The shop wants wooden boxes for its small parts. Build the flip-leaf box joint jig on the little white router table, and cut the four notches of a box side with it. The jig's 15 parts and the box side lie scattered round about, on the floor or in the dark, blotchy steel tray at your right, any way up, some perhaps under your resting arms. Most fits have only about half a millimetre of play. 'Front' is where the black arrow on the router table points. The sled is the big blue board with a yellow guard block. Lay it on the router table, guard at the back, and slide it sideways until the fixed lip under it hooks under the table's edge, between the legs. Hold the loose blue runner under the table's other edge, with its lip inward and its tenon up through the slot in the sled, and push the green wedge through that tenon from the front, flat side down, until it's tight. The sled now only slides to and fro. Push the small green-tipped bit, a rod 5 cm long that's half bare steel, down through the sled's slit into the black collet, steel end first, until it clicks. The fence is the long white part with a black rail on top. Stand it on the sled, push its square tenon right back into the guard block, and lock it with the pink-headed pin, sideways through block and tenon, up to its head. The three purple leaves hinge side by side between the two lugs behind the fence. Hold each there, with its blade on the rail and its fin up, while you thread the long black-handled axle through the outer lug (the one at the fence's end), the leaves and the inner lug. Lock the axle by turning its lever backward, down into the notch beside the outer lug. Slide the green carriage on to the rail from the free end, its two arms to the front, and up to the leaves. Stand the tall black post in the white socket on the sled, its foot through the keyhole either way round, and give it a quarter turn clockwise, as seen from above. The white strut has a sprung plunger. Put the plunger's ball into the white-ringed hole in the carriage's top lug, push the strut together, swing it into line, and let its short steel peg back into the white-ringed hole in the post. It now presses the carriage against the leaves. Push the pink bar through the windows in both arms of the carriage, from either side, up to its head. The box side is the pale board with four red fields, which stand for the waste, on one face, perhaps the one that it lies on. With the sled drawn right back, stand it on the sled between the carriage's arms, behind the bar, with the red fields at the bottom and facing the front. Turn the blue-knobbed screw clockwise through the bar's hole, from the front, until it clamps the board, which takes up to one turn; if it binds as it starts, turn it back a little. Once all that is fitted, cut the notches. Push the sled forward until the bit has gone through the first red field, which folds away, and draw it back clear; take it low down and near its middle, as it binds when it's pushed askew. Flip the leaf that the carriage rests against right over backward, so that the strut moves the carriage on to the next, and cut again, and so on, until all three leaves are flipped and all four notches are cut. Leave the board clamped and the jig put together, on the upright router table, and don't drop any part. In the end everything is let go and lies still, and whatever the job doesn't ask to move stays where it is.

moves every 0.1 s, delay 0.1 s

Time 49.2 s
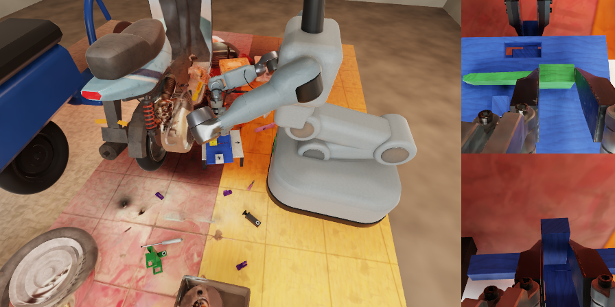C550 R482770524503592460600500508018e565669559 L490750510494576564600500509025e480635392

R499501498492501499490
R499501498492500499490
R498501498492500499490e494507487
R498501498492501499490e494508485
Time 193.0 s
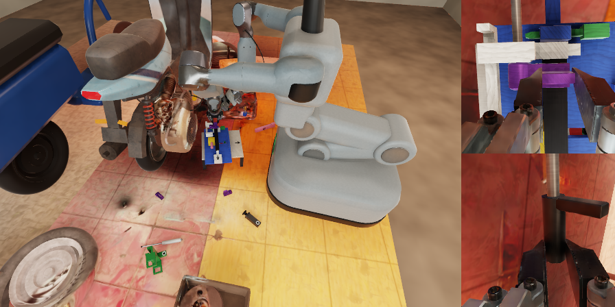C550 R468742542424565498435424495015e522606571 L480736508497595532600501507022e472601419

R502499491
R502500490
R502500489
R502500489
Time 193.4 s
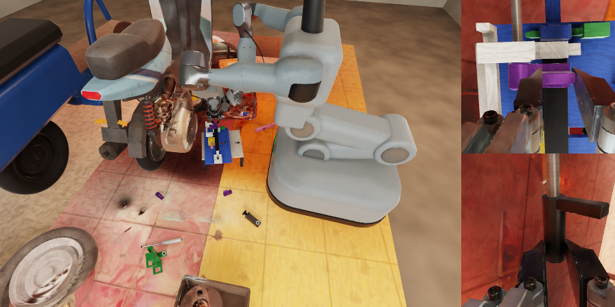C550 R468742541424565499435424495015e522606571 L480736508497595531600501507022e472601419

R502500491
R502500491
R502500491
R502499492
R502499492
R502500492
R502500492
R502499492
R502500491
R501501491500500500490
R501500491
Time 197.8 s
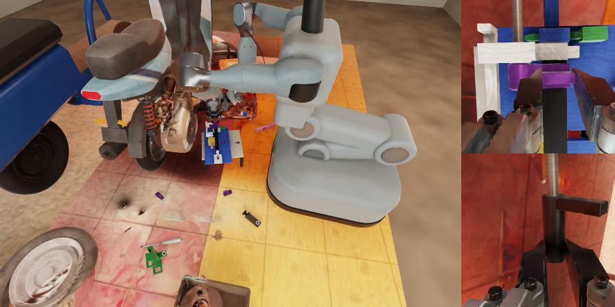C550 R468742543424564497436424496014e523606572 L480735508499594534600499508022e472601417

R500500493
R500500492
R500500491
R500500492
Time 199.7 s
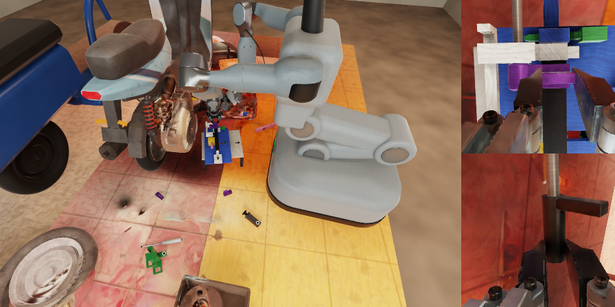C550 R469741542424565497435424496014e522605571 L480735508499594535600499508022e472602417

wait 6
R500500499
R500500497
R500500496
R500500495
R500500493
R500500492
R500500491
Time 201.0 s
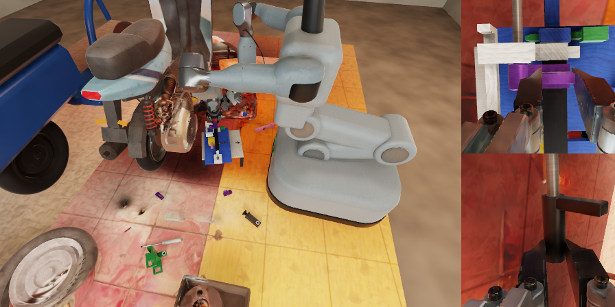C550 R468741542424565498435424496014e522605571 L480736508499594535600499508022e472602417

R500500491
R500500489
R501500486
R501500486
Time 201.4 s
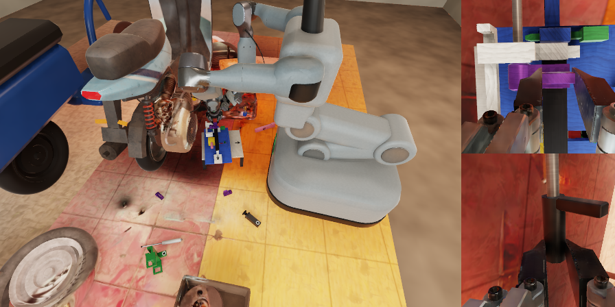C550 R468741541424565499435424495014e522606571 L480736508499594534600499508022e472602417

R501500489
R500500500500500500490
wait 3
R501501499
R502501498
R502501496
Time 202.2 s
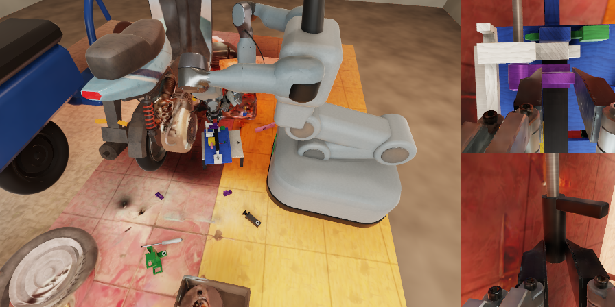C550 R468741540424565499435424495015e522606571 L480736508499594534600499508022e472602417

R502501495
R502501493
R502501492
R502501491
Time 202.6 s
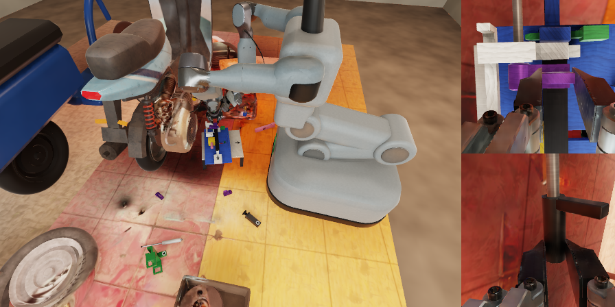C550 R468741540424565500435424495015e522606570 L480736508499594534600499508022e472602417

R502501490
R502501492
R502501493e495500495
R502500494e495500495
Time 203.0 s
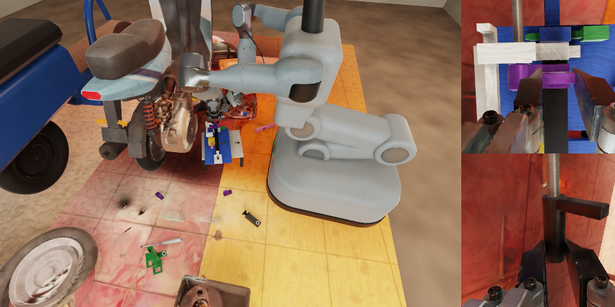C550 R468742539424565500435424495015e521607570 L480736508499594534600499508022e472602417

R502500494
R502501495
R502501495
R502500495
R502500495
R502501495 L499500500500500500514
R502501495 L499500500500500500507
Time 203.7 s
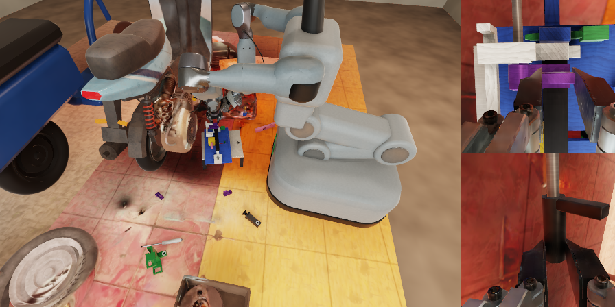C550 R468742539424565499435424495015e520607569 L480736508499594535600498508023e472602417

R502500496 L499500499500500500505
R500500502 L498503494
R500500503 L498503494
R500500503 L498502496
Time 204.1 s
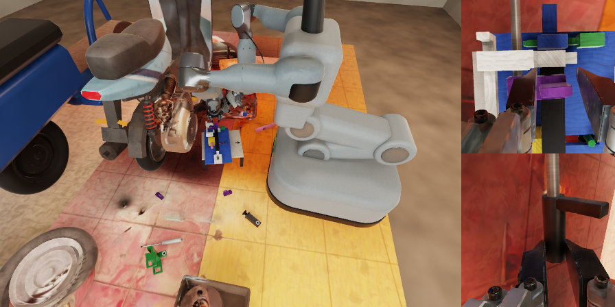C550 R469742537424565498435424495015e520607569 L481735509499594535600498507029e472602417

R500500503 L498502497
R500500502 L499501499
R500500502
hold
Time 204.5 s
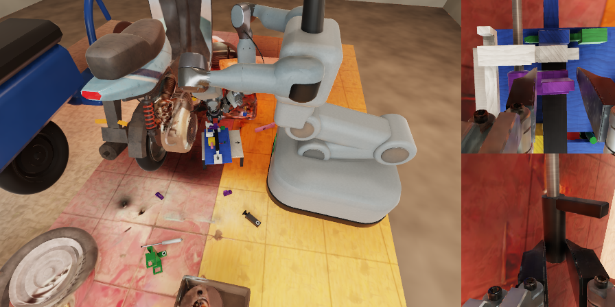C550 R469742537424565498435424495015e520607569 L480735508499594535600498508029e472600416

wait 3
L500487495
L501474490
L501470485498489498500
L504474481497477496500
L509484470497474495500
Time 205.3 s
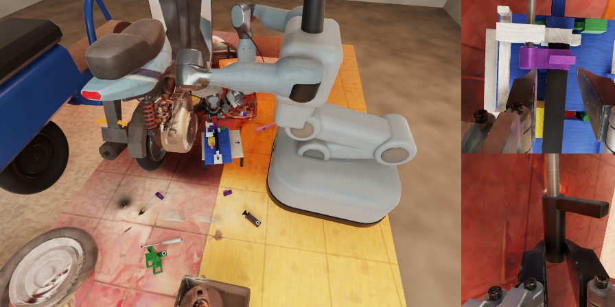C550 R469742537424565498435424495015e520607569 L479726501495595531597497526029e472596409

L512491461497474495500
L513499450497473494500
L515504446497474494500
L516510441497475495500
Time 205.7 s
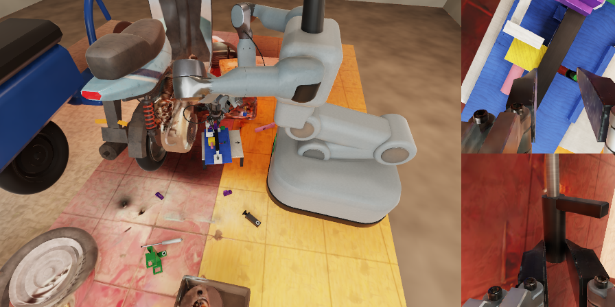C550 R469742537424565498435424495015e520607569 L482725481491597523578493562029e473597393

L517513441497477495500
L518517441497478494500
L516519443497478495500
L515522442496477495500
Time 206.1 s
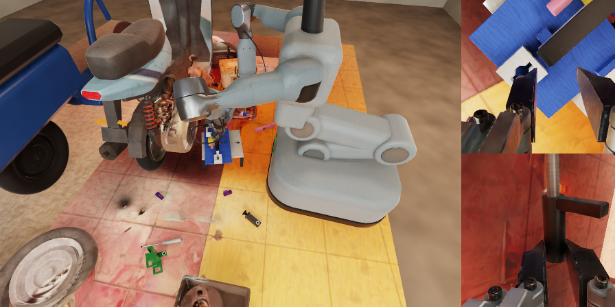C550 R469742537424565498435424495015e520607569 L486731457490598516552492585029e478601376

L515523443496477495500
L514525444497477495500
L514527445497476495500
L513530448496474495500
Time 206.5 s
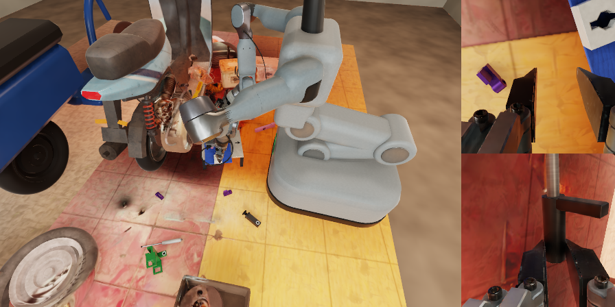C550 R469742537424565498435424495015e520607569 L491741434492599508519494598029e485606362

L511532450496473495500
L509533460496472495500
L507534467496471495500
L502529484497478497500e512527492
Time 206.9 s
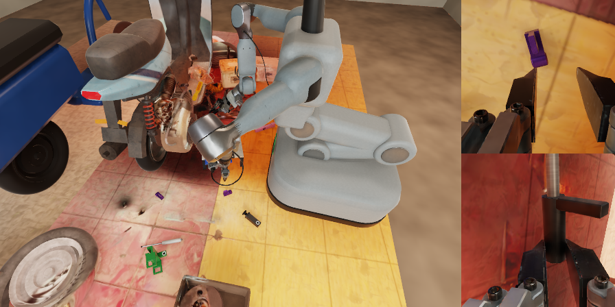C550 R469742537424565498435424495015e520607569 L495754417498600500478499597029e492613354

L499526491498485498500e511527495
L500520499500492498500
L498517499
L498509501
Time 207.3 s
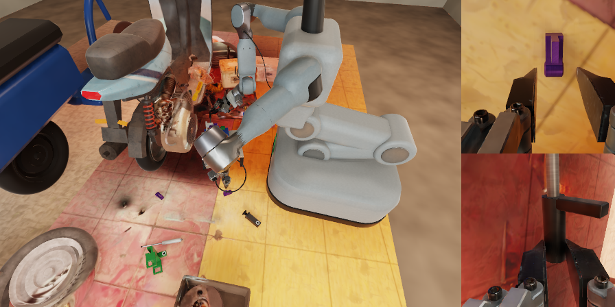C550 R469742537424565498435424495015e520607569 L495763414501600498465502594029e494621353

L500503501e505507497
Le505506496
hold
hold
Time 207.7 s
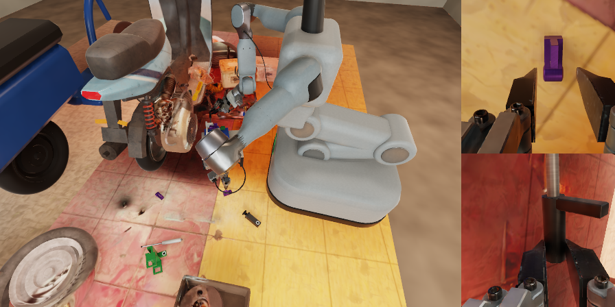C550 R469742537424565498435424495015e520607569 L495764414501600498465502594029e495623353

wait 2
L500511501501500501490
L500520501502500502490
L501522499501499501492
L501515498e509515497
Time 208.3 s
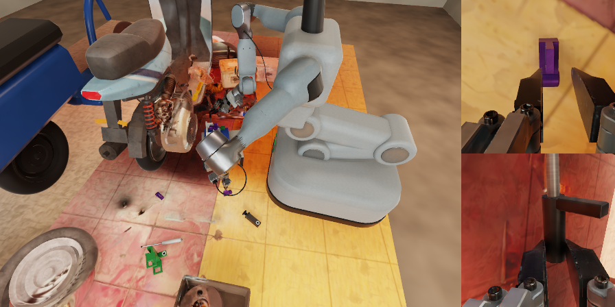C550 R469742537424565498435424495015e520607569 L495769415500600500464500593020e496626354

L499512499e510515496
L499511499
L499510499
L499508501
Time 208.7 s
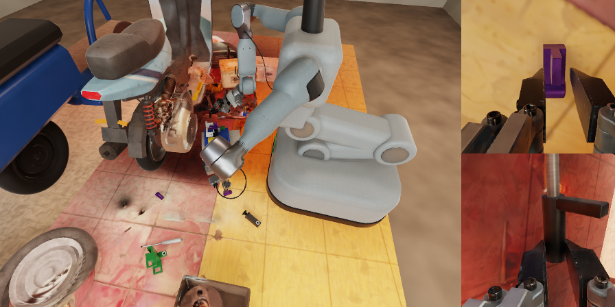C550 R469742537424565498435424495015e520607569 L495774414500600500464500593019e498631354

L500507501e506508498
L500507500e508509497
L500507499
L499506498
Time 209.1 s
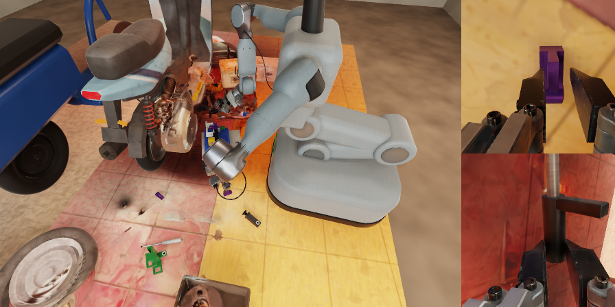C550 R469742537424565498435424495015e520607569 L495776414500600500464500593019e499633354

L499504500
L500502501
Le504503498
Le504503498
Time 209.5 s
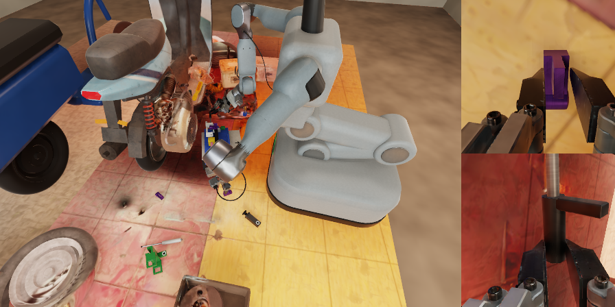C550 R469742537424565498435424495015e520607569 L495777415499600500464500593019e499634354

hold
hold
L500500499500500500482
L500500500500500500482
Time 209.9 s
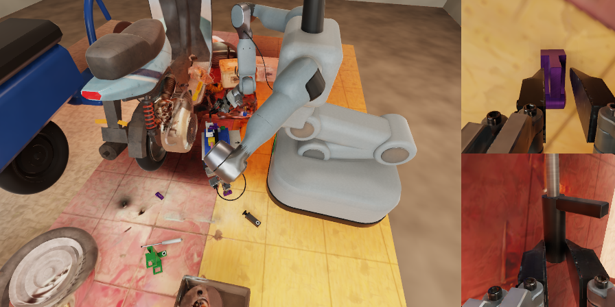C550 R469742537424565498435424495015e520607569 L495777415499600500464500593012e500634354

L500500500500500500489
L500500500500500500494
L500500500500500500494
L500500500500500500494
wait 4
L500485500
L500470500
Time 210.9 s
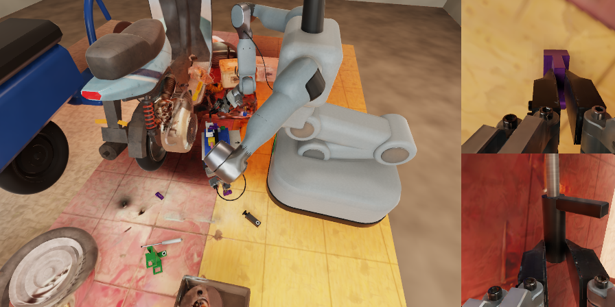C550 R469742537424565498435424495015e520607569 L496776414500600499464501593007e500633353

L498466505501511501494
L498469509501522501494
L500473512501528500494
L498476514501531500494
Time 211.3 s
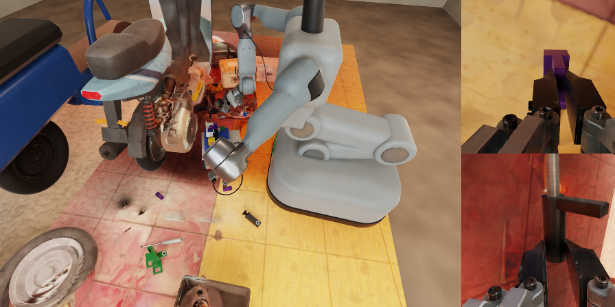C550 R469742537424565498435424495015e520607569 L495764416499600500490500599007e499626350

L497476518500531501494
L496476523500531501494
L496475529501531500494
L494474530500531500494
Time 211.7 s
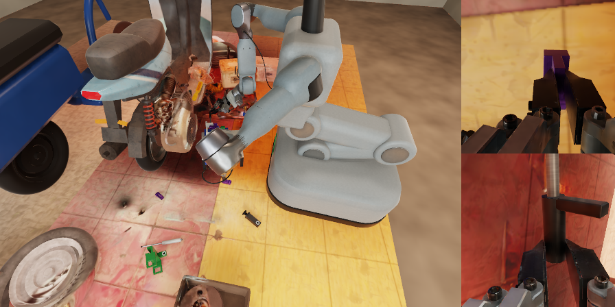C550 R469742537424565498435424495015e520607569 L494754424499600501535500594007e493621355

L494474533500531501494
L493474536500532501494
L494474538500532500494
L492474540501531501494
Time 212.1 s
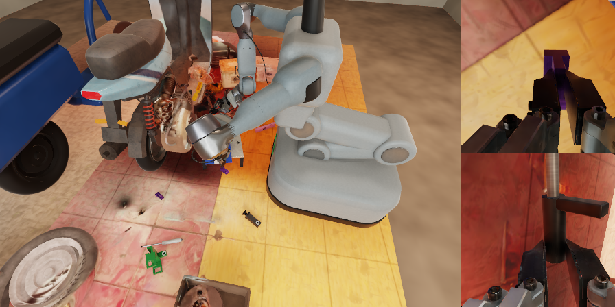C550 R469742537424565498435424495015e520607569 L492744438499600500574500567007e485614366

L492474541501531501494e472468547
L492475542500531500494e471459557
L488476540499532502494
L487478539499531502494
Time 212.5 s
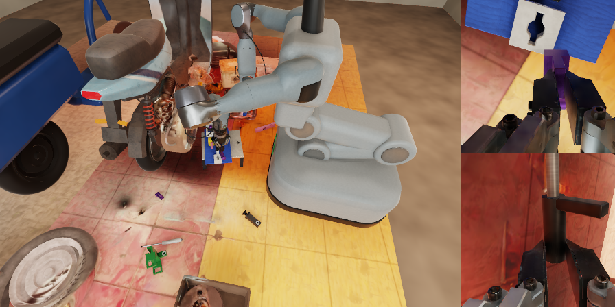C550 R469742537424565498435424495015e520607569 L490733458500600502598500521007e475599390

L489479539499531501494e492444574
L485479538499531502494e500451567
L485481536499531502494
L487483537499530502494
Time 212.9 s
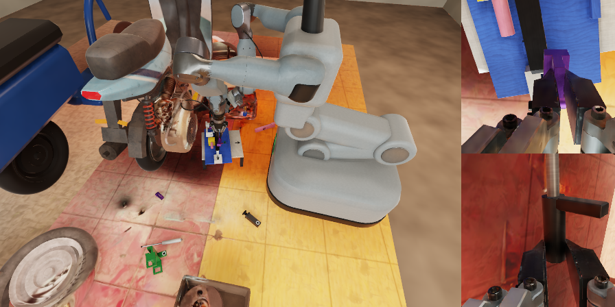C550 R469742537424565498435424495015e520607569 L487726472500600501598500480007e474584413

L489486536500530501494e513471552
L490488535500530501494e515475547
L487490530499530502494
L490492530499530501494
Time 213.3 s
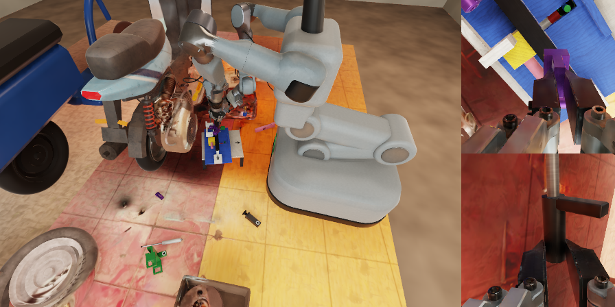C550 R469742537424565498435424495015e520607569 L484722486500600501579500439007e477577428

L492495528500530500494e495519501
L496499527501530499494
L498503522500530499494
L498505518500530500494e495526500
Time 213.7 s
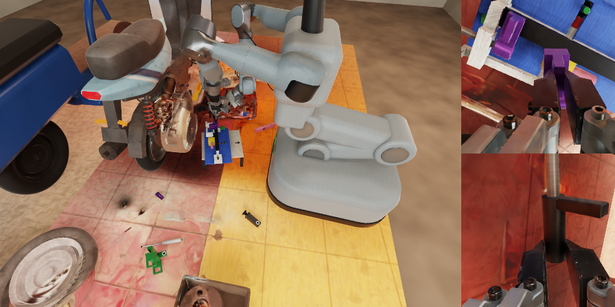C550 R469742537424565498435424495015e520607569 L481721496499600500542500409007e476582431

L500508512500525499494e495523498
L501509507500520498494
L500510504500514499494
L500511501500509500494e497520495
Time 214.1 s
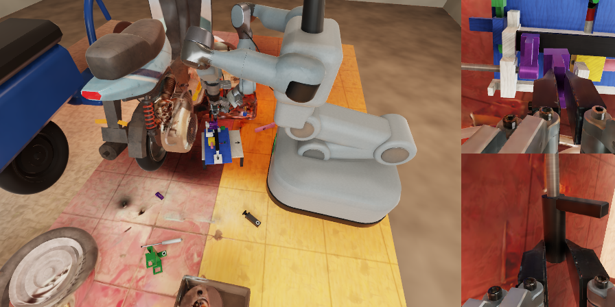C550 R469742537424565498435424495015e520607569 L481724500500600501512501401007e475590431

L501512499499504500494e495524491
L503511501
L502505502
Le499506496
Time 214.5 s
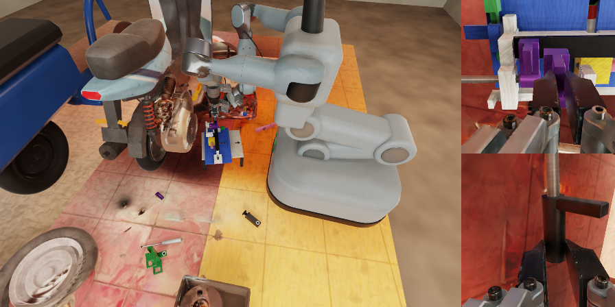C550 R469742537424565498435424495015e520607569 L482728500501600500509500400007e474596430

Le499505496
hold
hold
hold
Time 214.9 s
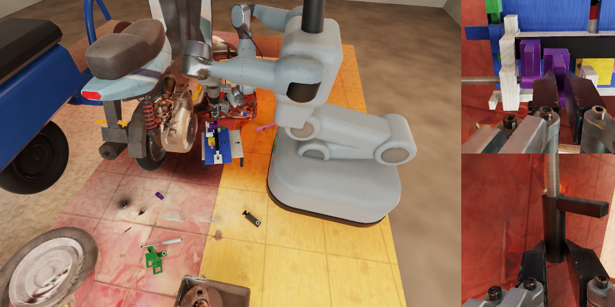C550 R469742537424565498435424495015e520607569 L482728500500600500509500400007e474599428

Le498512490
Le496525482
L503501501e497531479
L502500501e499533480
Le501537478
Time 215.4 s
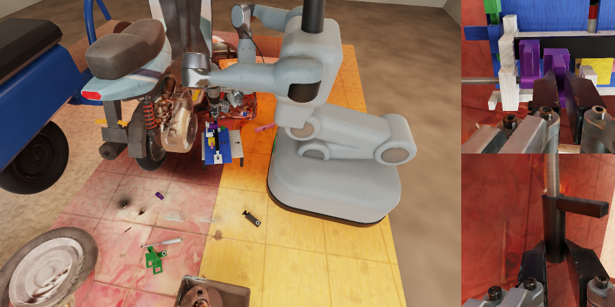C550 R469742537424565498435424495015e520607569 L482728500501600500508500400007e473607423

Le503541477
Le504539480
L497500498
L496500497
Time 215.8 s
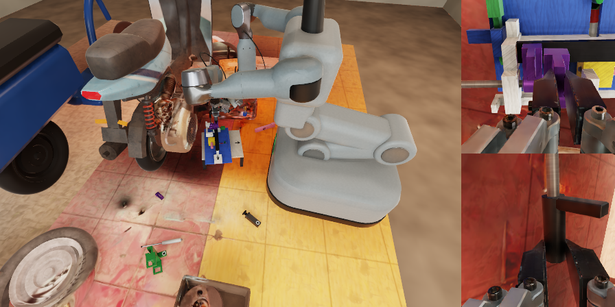C550 R469742537424565498435424495015e520607569 L483728501501600500509500400007e474616419

L495500497
L497500498
L498500499
L498500499
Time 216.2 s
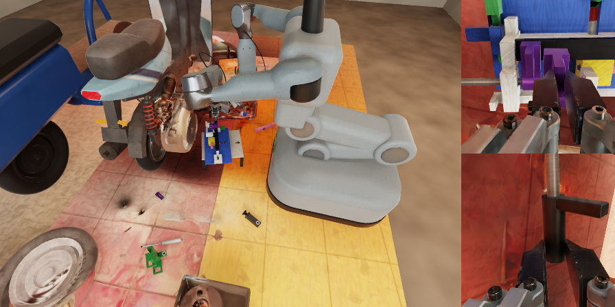C550 R469742537424565498435424495015e520607569 L482728500501600500509500400007e474618417

hold
hold
hold
hold
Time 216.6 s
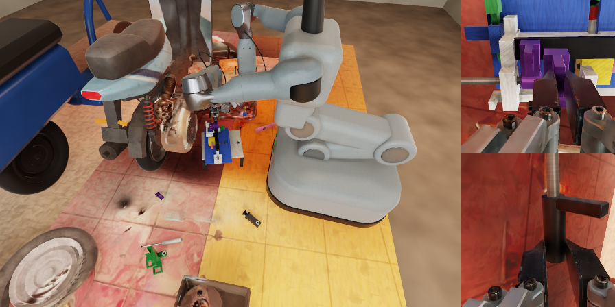C550 R469742537424565498435424495015e520607569 L482728500500600500509500400007e474619417

hold
L500503499
L500505499
L500506499
L500504499
L500505499
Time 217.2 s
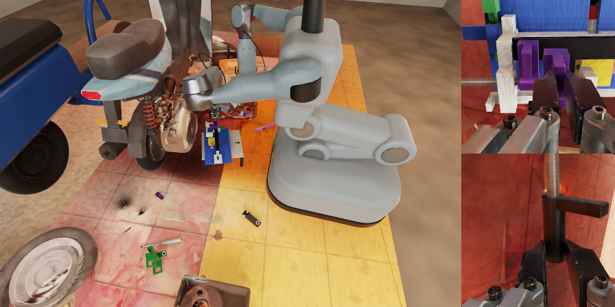C550 R469742537424565498435424495015e520607569 L482730500500600500509500400007e474620417

L500506500
L500507499
L501504500
L501505500
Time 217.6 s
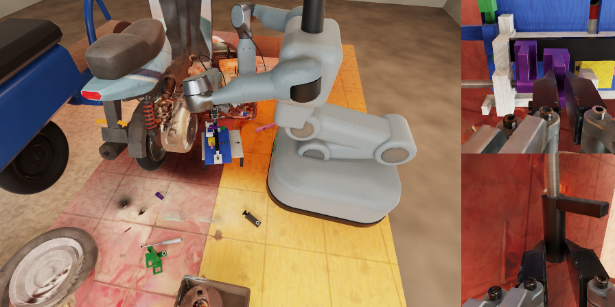C550 R469742537424565498435424495015e520607569 L481732499501600500509500400007e474621417

L501506500
L501507499499500500494
L501504500
L501504501
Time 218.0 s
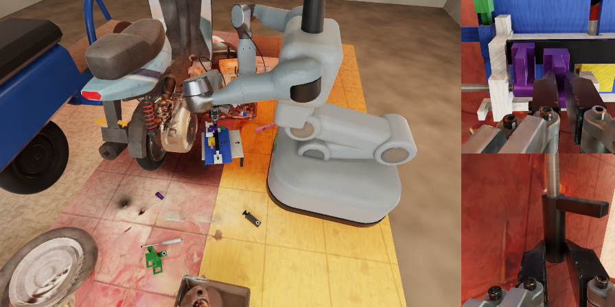C550 R469742537424565498435424495015e520607569 L481734499500600499509499400007e475622417

L501506500
L501505500
L501504501
L501505502
